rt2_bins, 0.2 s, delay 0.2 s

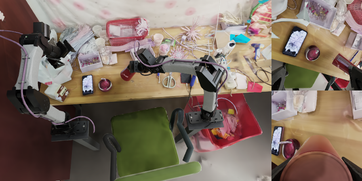R 313 1 143, 44 51 -73, 21 -86 -47, 64. L 319 346 283, 32 -31 -90, 51 -74 44, 90. Camera -261 26 1040, 42 -3 -91, -8 -100 -1

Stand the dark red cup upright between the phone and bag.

0 130 145 130 156 129 120 75 130 114 123 114 146 143 0
